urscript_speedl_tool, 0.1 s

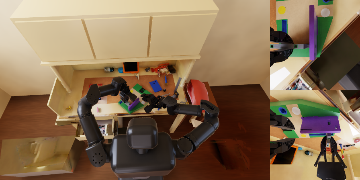R 55 1118 669, -59 57 57, -41 -82 40, 25. L -101 1157 652, 0 100 0, -68 -1 -73, 12. Camera 1249, -1 83 55, 100 1 0

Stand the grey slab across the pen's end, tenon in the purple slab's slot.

speedl(in_tool([0.000, 0.000, 0.000, 0.00, 0.00, 0.00]), a=5) # right
rq_move(188) # right
speedl(in_tool([0.019, -0.002, 0.010, 0.05, -0.07, -0.02]), a=5) # left
rq_move(255) # left
